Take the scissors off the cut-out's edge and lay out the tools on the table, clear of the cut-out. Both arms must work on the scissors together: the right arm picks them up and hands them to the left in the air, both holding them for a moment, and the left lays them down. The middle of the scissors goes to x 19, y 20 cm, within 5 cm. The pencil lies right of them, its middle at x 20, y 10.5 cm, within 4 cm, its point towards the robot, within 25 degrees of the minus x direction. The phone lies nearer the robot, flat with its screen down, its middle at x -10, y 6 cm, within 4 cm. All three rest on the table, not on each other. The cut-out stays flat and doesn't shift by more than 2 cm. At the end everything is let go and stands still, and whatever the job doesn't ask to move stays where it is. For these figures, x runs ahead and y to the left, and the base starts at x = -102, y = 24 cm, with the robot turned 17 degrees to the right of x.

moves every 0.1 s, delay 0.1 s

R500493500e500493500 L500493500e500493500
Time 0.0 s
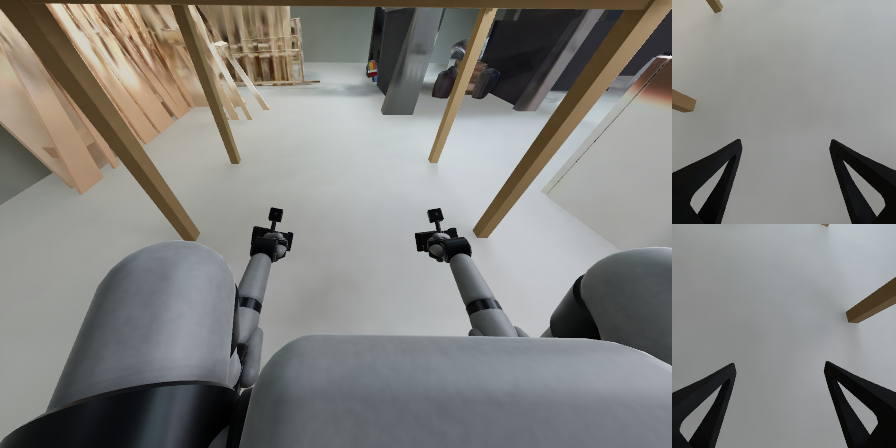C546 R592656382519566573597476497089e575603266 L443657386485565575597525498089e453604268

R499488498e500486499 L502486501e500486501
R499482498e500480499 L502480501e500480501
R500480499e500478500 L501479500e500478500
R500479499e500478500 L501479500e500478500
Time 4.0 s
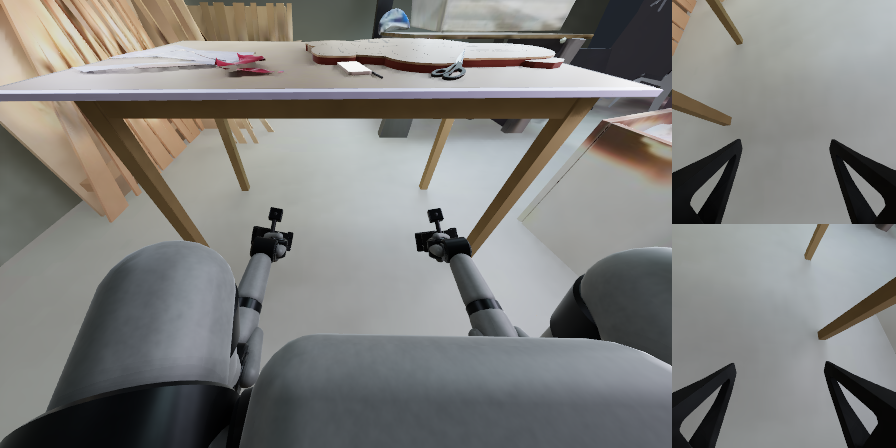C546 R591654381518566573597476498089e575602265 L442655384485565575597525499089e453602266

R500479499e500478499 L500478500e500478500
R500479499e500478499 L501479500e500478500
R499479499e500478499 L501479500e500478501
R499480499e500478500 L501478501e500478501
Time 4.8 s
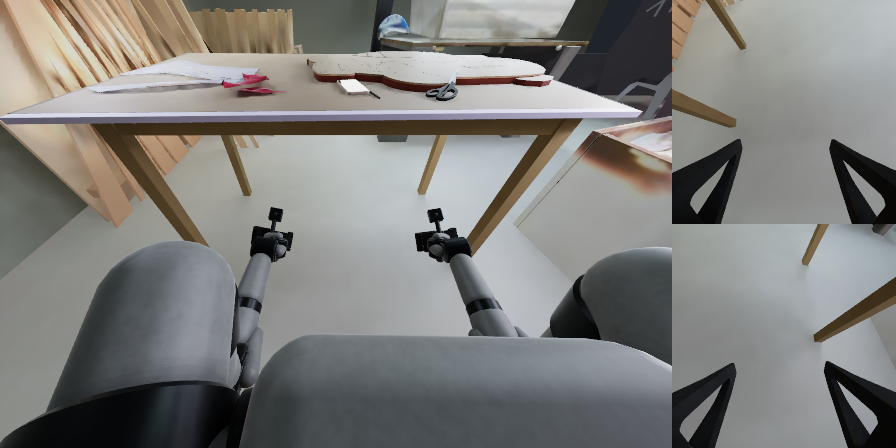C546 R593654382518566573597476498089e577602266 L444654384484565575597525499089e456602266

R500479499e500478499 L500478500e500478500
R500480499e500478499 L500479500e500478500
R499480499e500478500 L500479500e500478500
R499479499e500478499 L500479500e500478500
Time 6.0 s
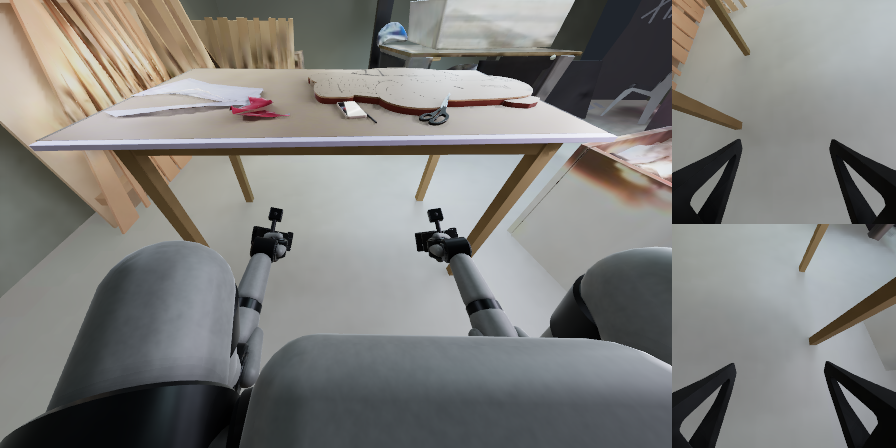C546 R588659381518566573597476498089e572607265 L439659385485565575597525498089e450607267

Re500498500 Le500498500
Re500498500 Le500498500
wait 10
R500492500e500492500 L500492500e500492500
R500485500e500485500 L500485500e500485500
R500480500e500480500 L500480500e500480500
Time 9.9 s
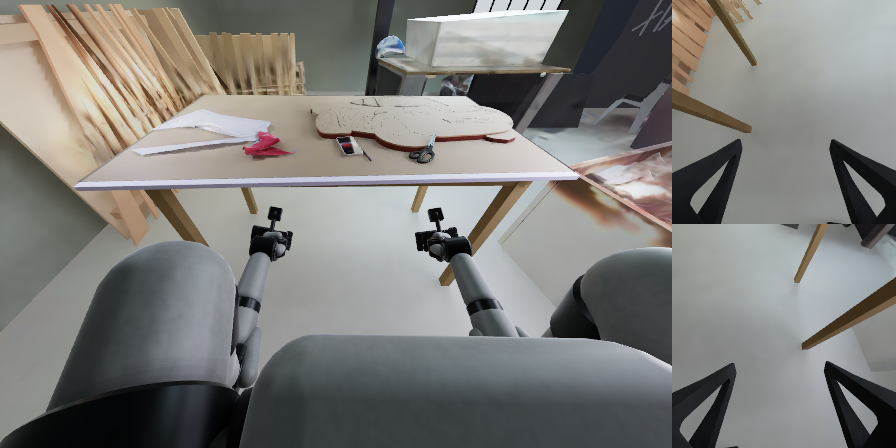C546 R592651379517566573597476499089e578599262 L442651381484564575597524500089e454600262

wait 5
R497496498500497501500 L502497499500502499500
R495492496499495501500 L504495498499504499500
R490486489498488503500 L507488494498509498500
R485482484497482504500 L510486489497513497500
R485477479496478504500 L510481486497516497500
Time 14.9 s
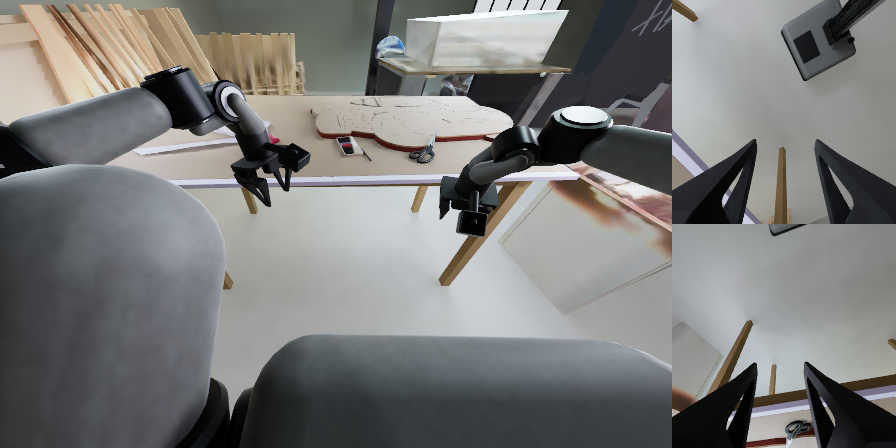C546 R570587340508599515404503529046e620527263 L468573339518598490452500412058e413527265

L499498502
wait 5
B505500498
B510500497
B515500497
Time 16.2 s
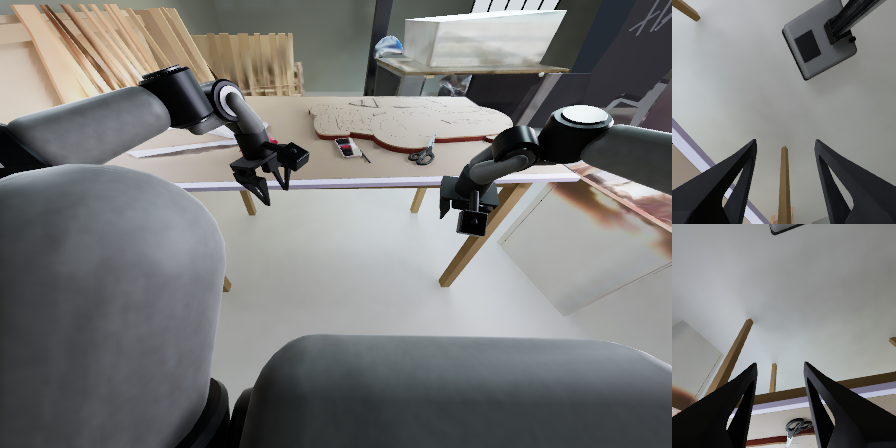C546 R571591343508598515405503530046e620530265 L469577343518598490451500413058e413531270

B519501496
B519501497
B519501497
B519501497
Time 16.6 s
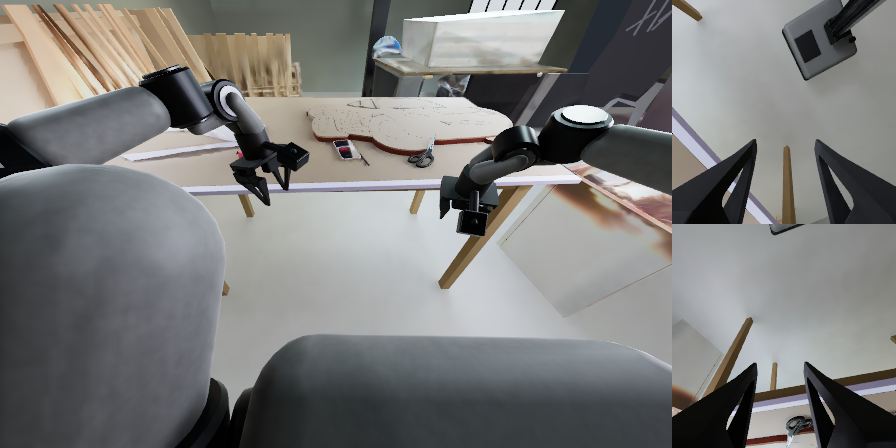C545 R569590344508598515405503530046e617529266 L466576345518598490451500413059e410530271

B519501496
B519501496
B519501497
B519501497
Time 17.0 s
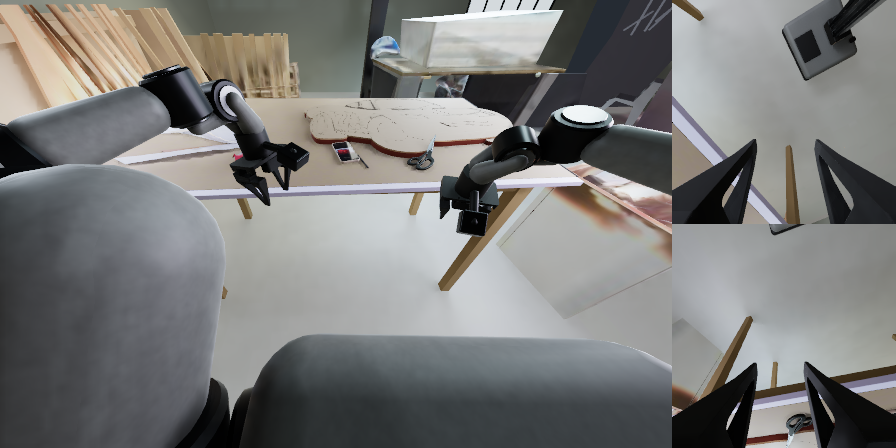C546 R571585342508598515405503530046e619525264 L469571343518598490451500413059e412525269

B518501497
B518501496
B518501496
B519501497
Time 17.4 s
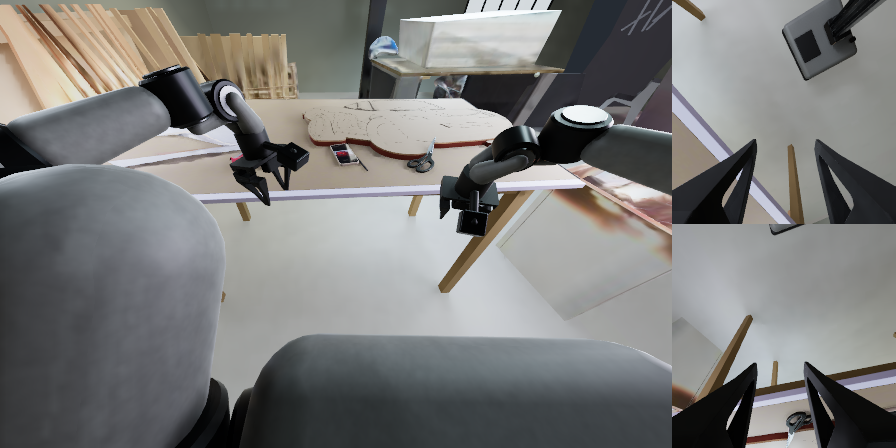C546 R565590343508598515405503530046e614530266 L463576344518598490451500413059e406530270

B519501497
B519501497
B519501497
B519501496
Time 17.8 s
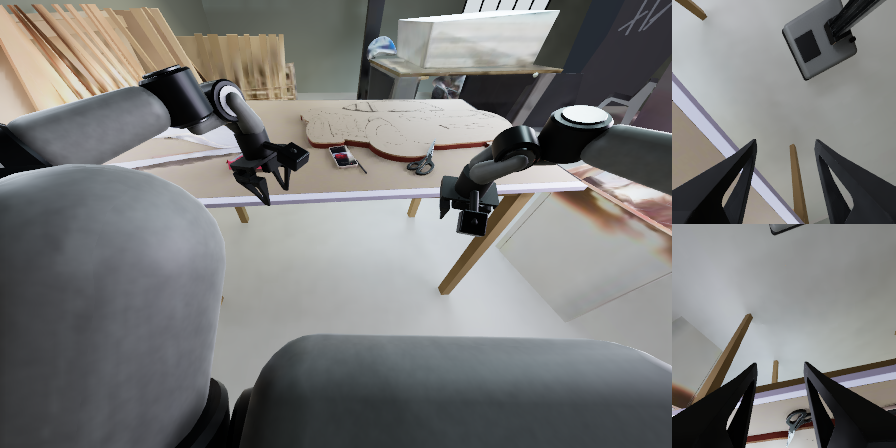C546 R568591340509598515405503531046e615530262 L466577342518598490450500414059e408531269

B519501496
B519501496
B519501497
B519501497
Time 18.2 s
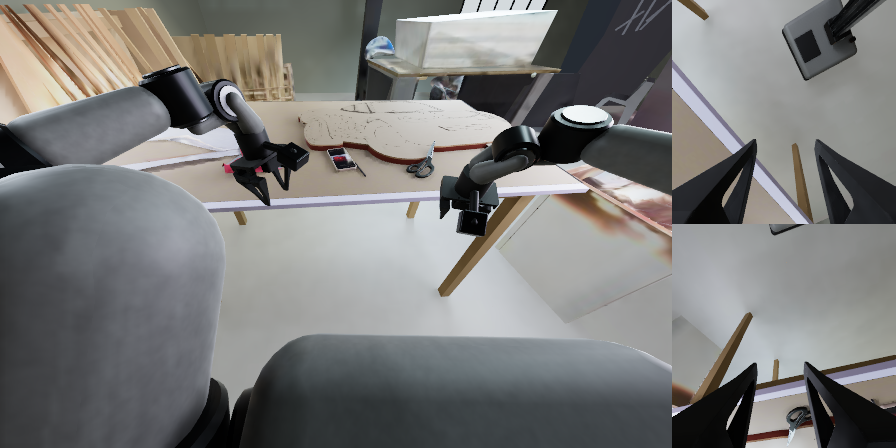C546 R569589344508598515405503530046e618529266 L467575345518598490451500413059e411529271

B519501497
B519501497
B519501497
B519501497
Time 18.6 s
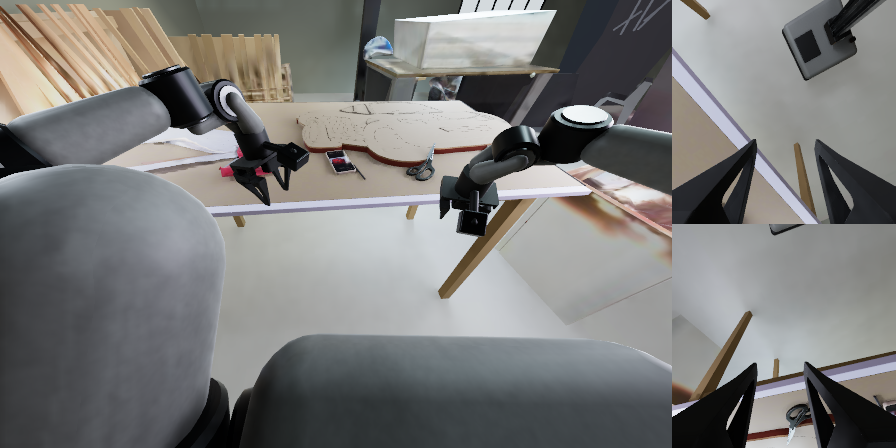C547 R570591341508598515405503530046e619530263 L468577342518598490451500413059e411531269

B519501496
B519501496
B519500496
B519500497
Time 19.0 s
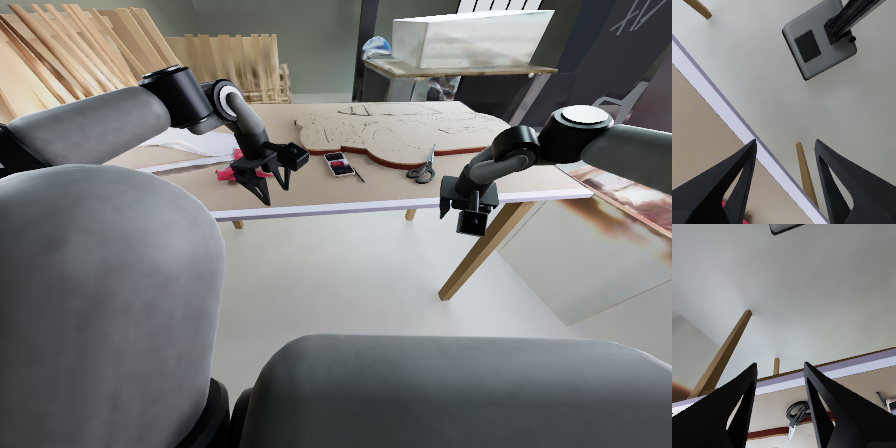C546 R569595344508598515404503529046e618535267 L466581343518598490452500412059e411535269

B519500497
B519500497
B519500497
B519500497
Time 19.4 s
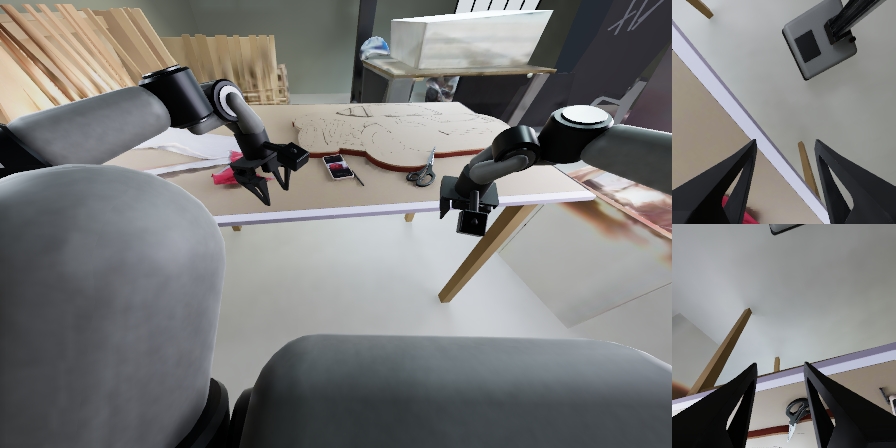C546 R571591343508598515405503530046e620530266 L469577344518598490451500413059e412531270

B519500497
B519500496
B519500496
B519500497
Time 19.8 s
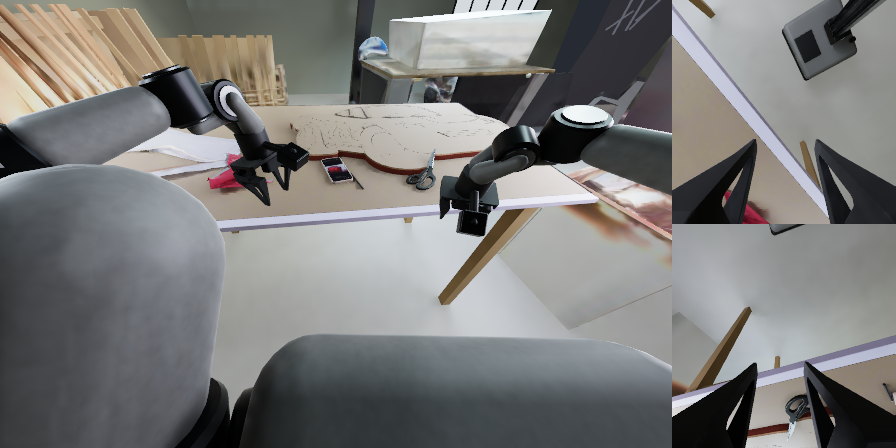C546 R568587341508598515405503530046e617527263 L466573342518598490451500413059e410527268

B519500497
B519499497
B519499497
B519499496
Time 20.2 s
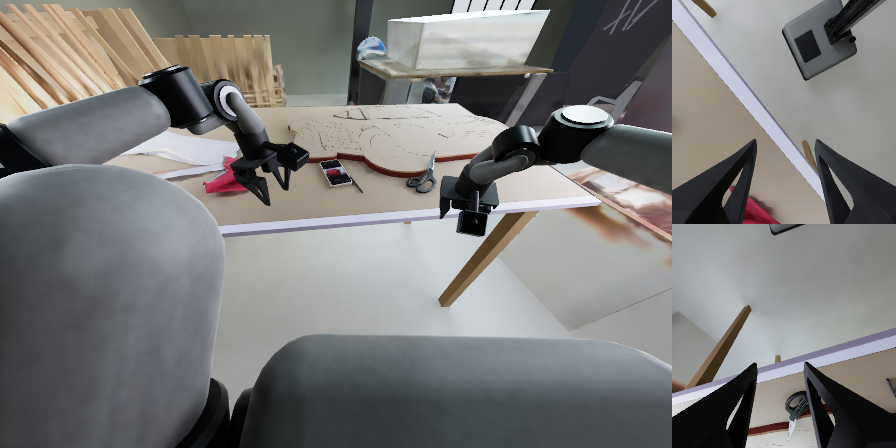C546 R569591344508598515405503530046e619530267 L467577345518598490452500413059e411531271

B519500496
B519500496
B519500497
B519500497
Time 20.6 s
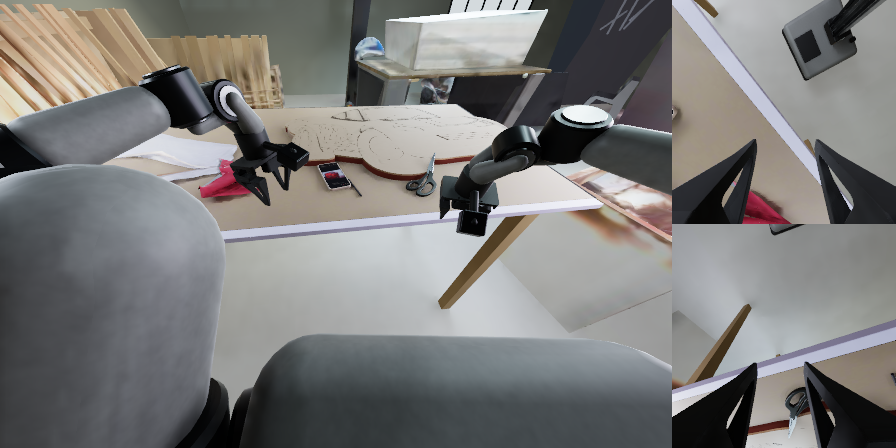C546 R571590344508598515405503530046e621530267 L469576345518598490451500413059e413530271

B519500497
B519500497
B519500497
B519499497
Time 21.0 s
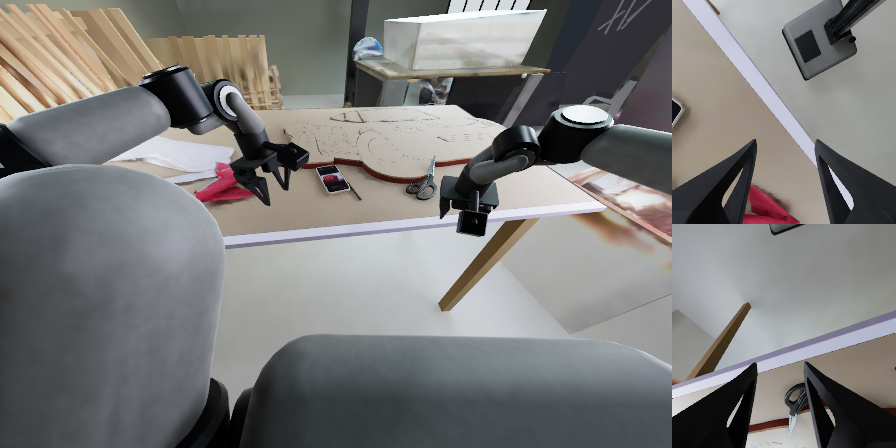C546 R571593341509598515405503531046e619533263 L469579343518598490450500413059e412534270

B519499496
B519499496
B519500497
B519500497
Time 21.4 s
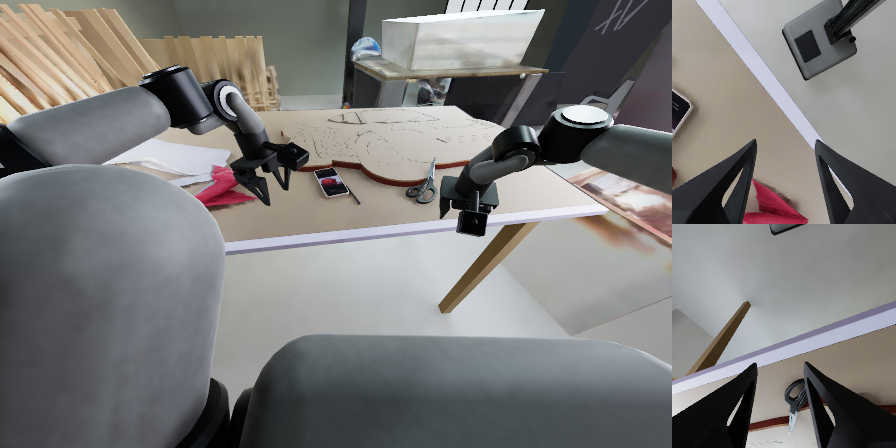C546 R569591342508598515405503530046e619531265 L467577342518598490452500413059e411531268

B519500497
B519500497
B519500496
B519500496
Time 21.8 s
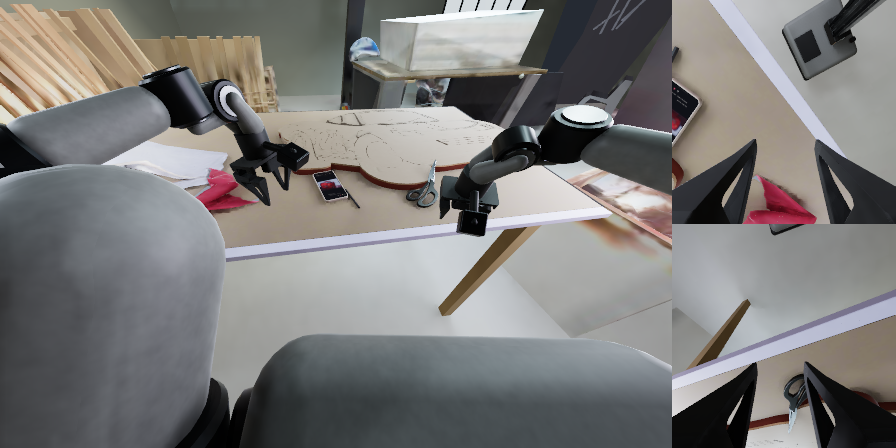C546 R572591344508598515405503530046e621530267 L469577344518598490452500412059e413531270

B519500497
B519499497
B519499497
B519499496
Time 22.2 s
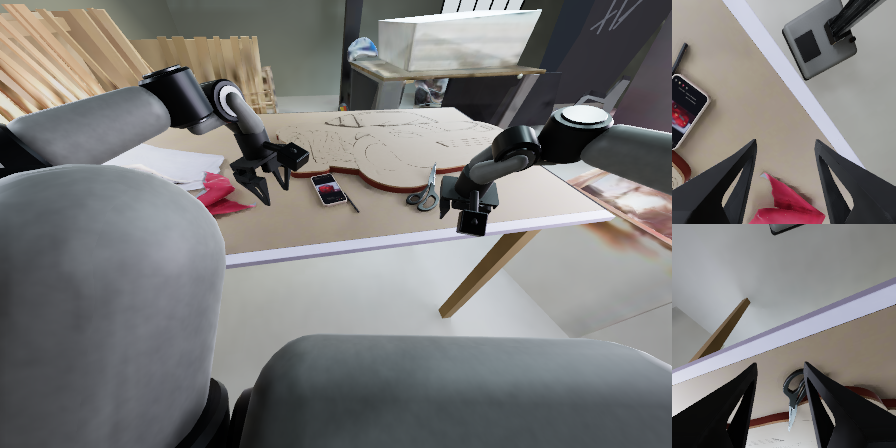C545 R570590343508598515404503529046e619530265 L467576343518598490452500412059e412530268

B519500496
B519500496
B519500497
B519500497
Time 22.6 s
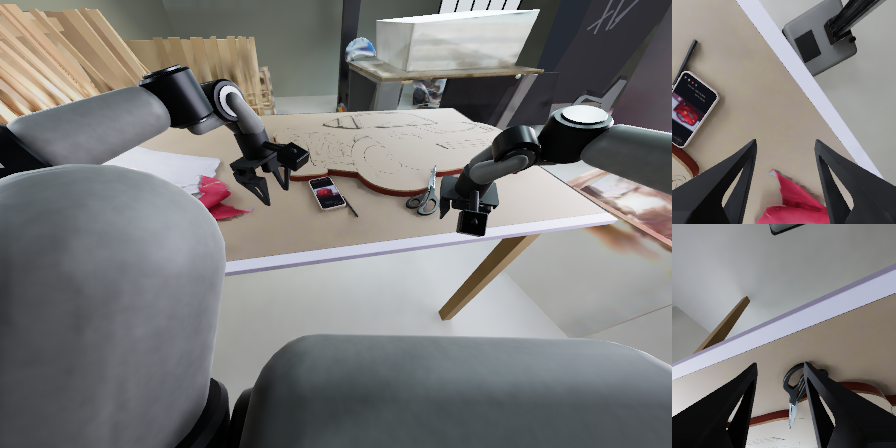C546 R573590343508598515405503530046e621530265 L471576344518598490451500413059e414531270

B519500497
B519500497
B519500497
B519500497
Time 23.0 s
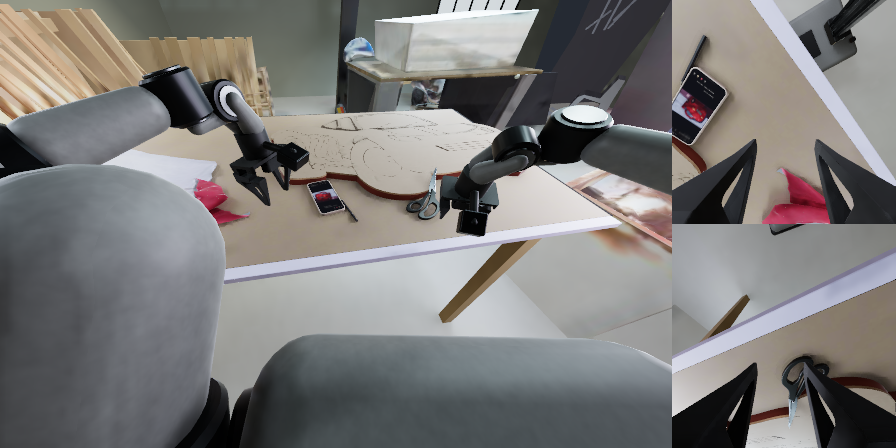C546 R566592345508598515405503530046e615531268 L464578346518598490451500413059e408532272

B519499496
B519499496
B519499497
B519500497
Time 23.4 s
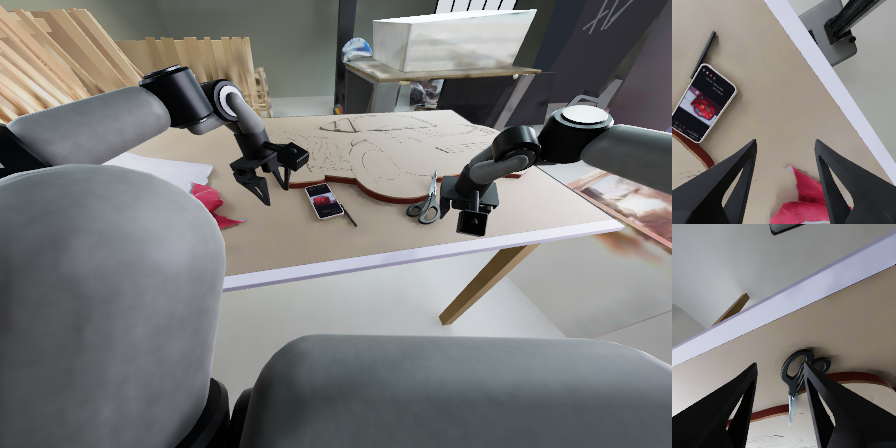C546 R572592341508598515404503529046e622532264 L470578340518598490452500412059e415532266

B519500497
B519500497
B519500496
B519500496
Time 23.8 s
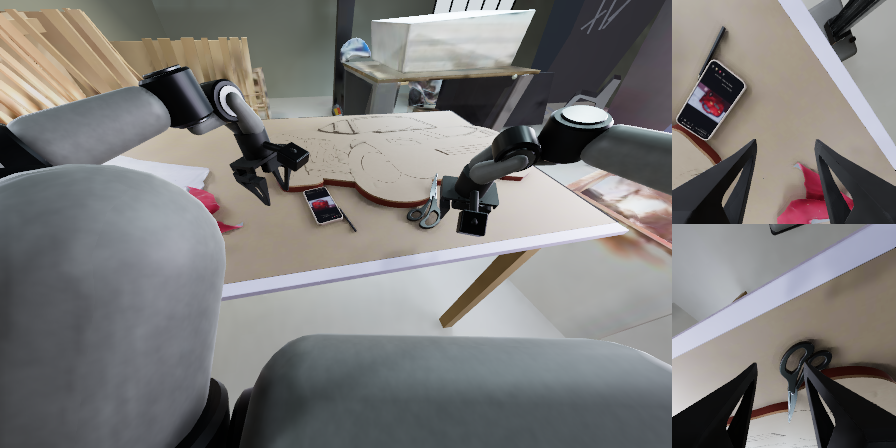C546 R575586342509598515405503531046e623526264 L473572344518598490450500413059e415526270

B519500496
B519500497
B519500497
B519500497
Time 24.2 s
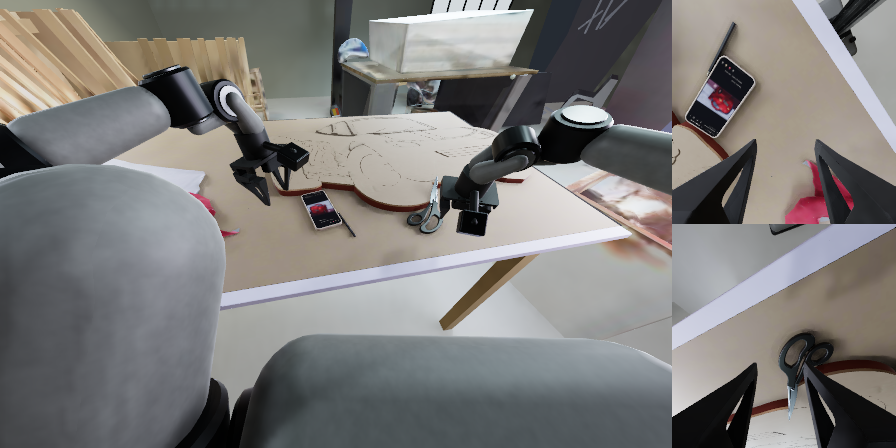C546 R568589338508598515405503530046e616529260 L465575338518598490451500413059e409529265

B519500497
B519499496
B519499496
B519499497
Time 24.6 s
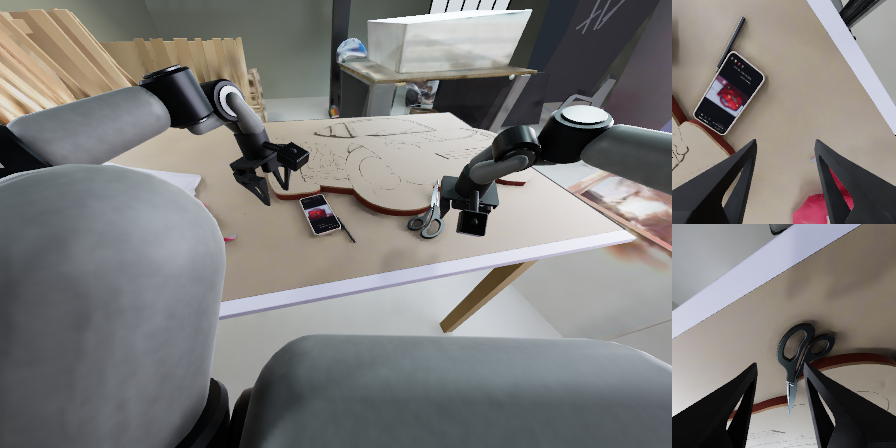C547 R572592342509598515405503531046e620531264 L470578344518598490450500413059e412532271

B519500497
B519500497
B519500497
B519500496
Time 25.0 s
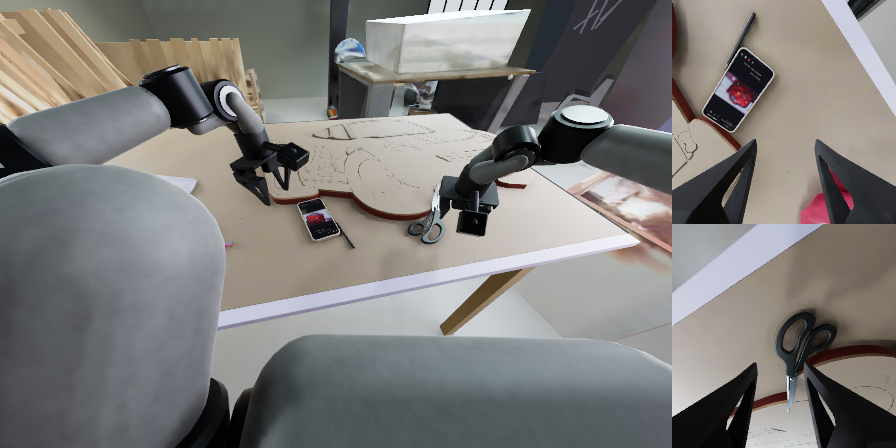C546 R570589342508598515405503530046e619528264 L468575342518598490451500413059e412529268

B519500496
B519500496
B519500497
B519500497
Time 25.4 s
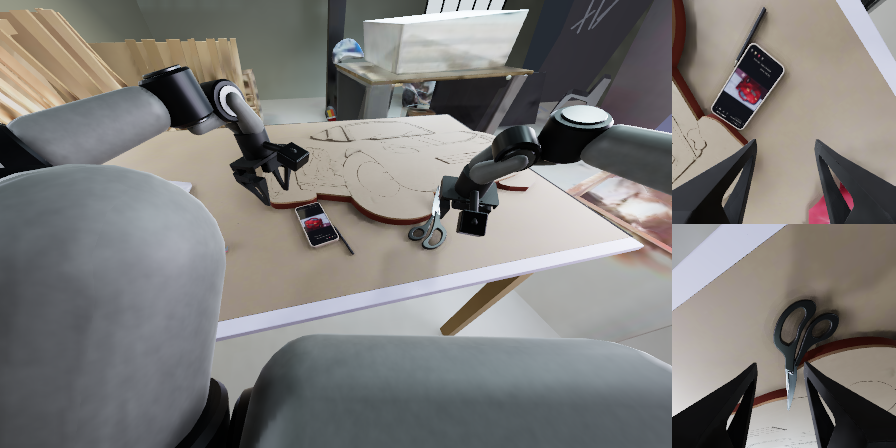C546 R571591342508598515405503530046e620531264 L469577342518598490452500413059e413531268

B519500497
B519500497
B519499497
B519499497
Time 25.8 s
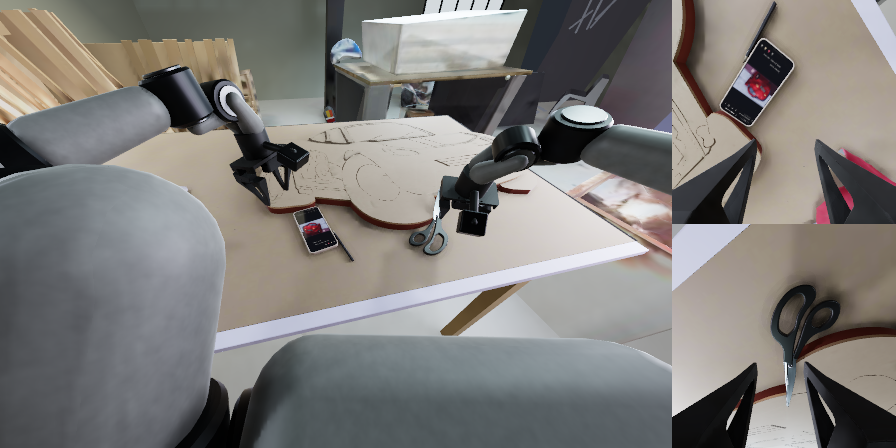C546 R573591343508598515405503530046e621531265 L470577344518598490451500413059e414531270

B519499496
B519500496
B519500496
B519500497
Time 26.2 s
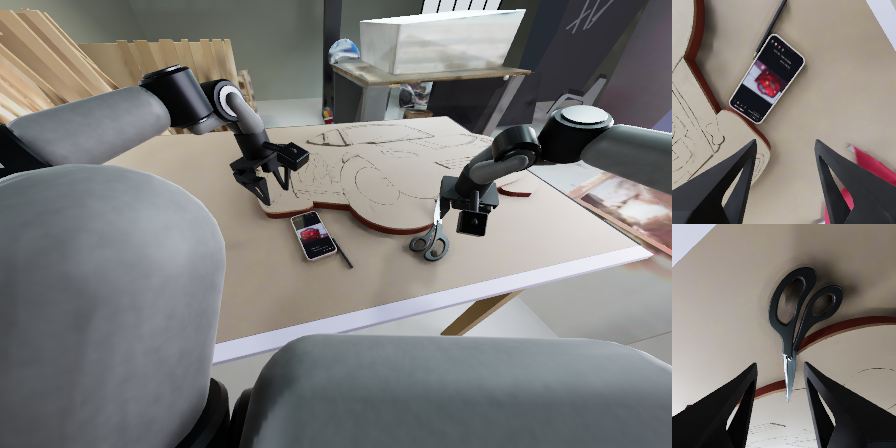C546 R571589344508598515405503530046e620528267 L469575345518598490451500413059e412529271

B519500497
B519500497
B519500497
B519500497
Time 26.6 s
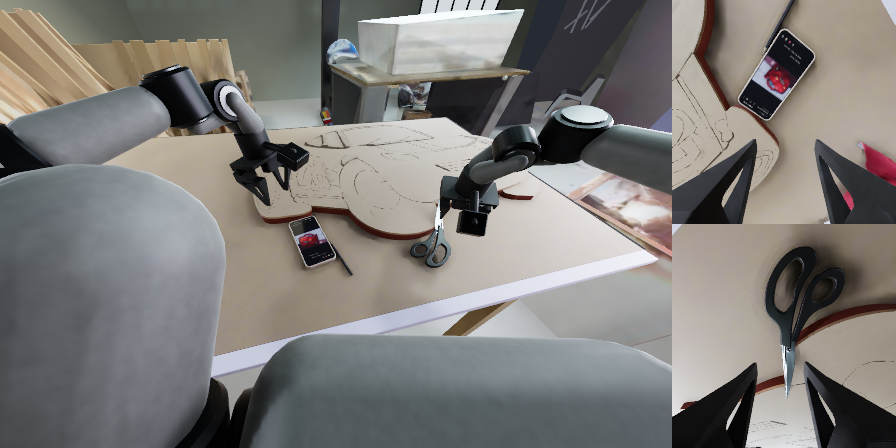C546 R570591344508598515404503529046e620531267 L468577344518598490452500412059e413531269

B519500496
B514500497
B509499498
hold
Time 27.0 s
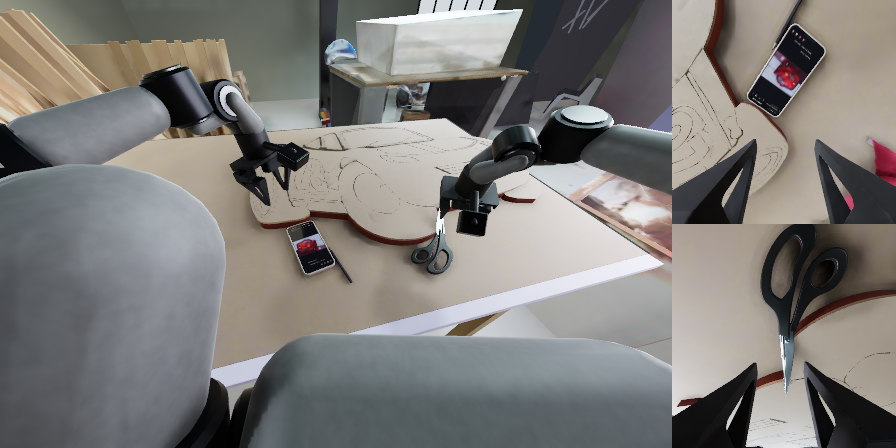C546 R570594348508598515404503529046e620534271 L468580347518598490452500412059e413534272

hold
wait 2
R500501503
R500503505
R500504506
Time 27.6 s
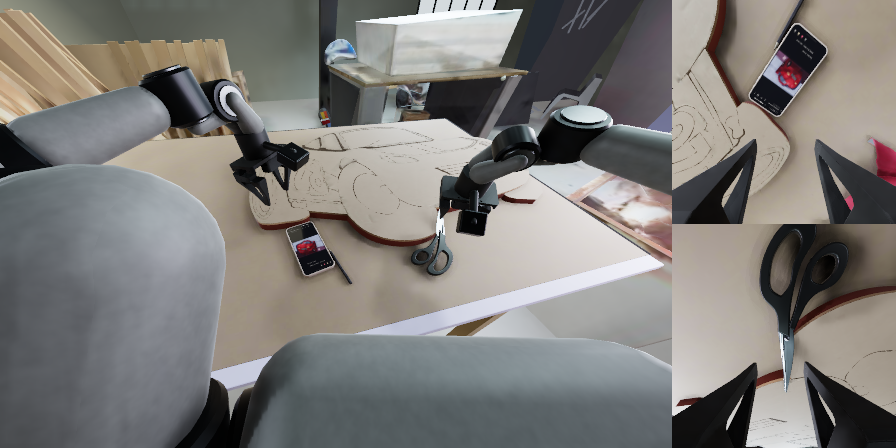C546 R570594348508598516404503529046e620534271 L468580347518598490452500412059e413534272

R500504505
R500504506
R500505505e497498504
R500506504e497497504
